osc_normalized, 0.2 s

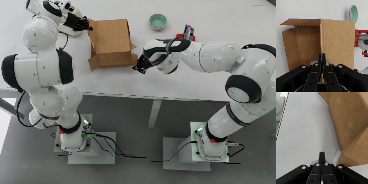R 312 64 71, 2 66 -75, 100 -2 0, 0. L 495 334 174, 23 -65 -73, 6 -74 67, 4. Camera -313 19 1129, 41 2 -91, 6 -100 1

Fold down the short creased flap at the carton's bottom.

[0.111, -0.062, -0.007, -0.008, 0.005, 0.000, 0.99, 0.000, 0.000, 0.000, 0.000, 0.000, 0.000, 1.00]
